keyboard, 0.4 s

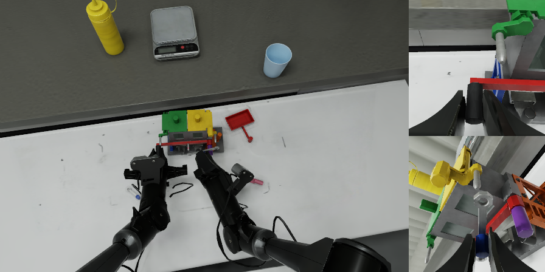R -4 672 220, -39 20 90, 48 88 2, 10. L -128 697 237, -6 49 87, 100 0 7, 13. Camera 794, 0 92 38, 100 0 0

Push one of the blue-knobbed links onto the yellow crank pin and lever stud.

R> f2 x10 L> x13
